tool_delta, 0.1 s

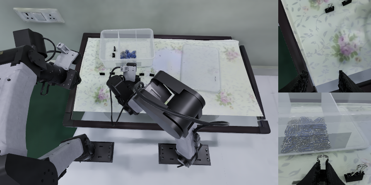R -35 618 362, 12 37 92, 99 -4 -11, 9. L -251 498 259, 13 94 33, 93 0 -37, 39. Camera 662, 0 93 38, 100 0 0

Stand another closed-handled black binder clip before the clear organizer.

R497495502501507506496 L500500500500500500501
